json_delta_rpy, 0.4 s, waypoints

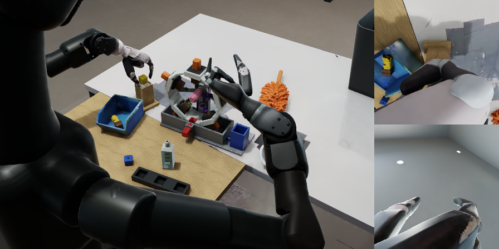R 458 -117 373, 75 52 40, -49 85 -18, 51, tips -13 81 170, -12 141 177, -20 98 121, -39 101 117, -57 106 111. L 577 254 114, -6 -25 -97, 97 -26 1, 43, tips 8 95 165, 7 156 177, 24 114 117, 31 107 108, 55 106 110. Camera -214 -485 834, 62 44 -65, 57 -82 -2

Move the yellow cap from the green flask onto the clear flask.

{"right": {"position": {"x": 5.5, "y": 3.6, "z": 2.5}, "rotation": {"roll": -0.2, "pitch": 0.3, "yaw": -0.1}, "grip": 0.70, "thumb": {"thumb_x": -0.1, "thumb_y": 0.9, "thumb_z": -0.3}, "index": {"index_x": 0.0, "index_y": -0.1, "index_z": 0.0}, "little": {"little_x": 0.0, "little_y": 0.0, "little_z": -0.1}}, "left": {"position": {"x": -0.3, "y": 0.3, "z": -0.3}, "rotation": {"roll": 0.0, "pitch": 0.1, "yaw": -0.1}, "grip": 0.00, "thumb": {"thumb_x": 0.2, "thumb_y": 5.7, "thumb_z": -1.4}, "index": {"index_x": 0.4, "index_y": -9.3, "index_z": -1.1}, "little": {"little_x": 0.0, "little_y": 0.0, "little_z": -0.1}}}
